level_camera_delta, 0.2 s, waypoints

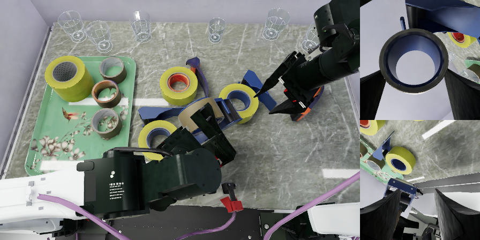R 198 497 265, -35 92 18, 67 37 -64, 50. L 28 454 193, 51 53 68, -57 80 -20, 84. Camera 731, -1 92 40, 100 2 0

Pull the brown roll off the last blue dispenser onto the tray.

R553517503518483476499 L543510494481491480481
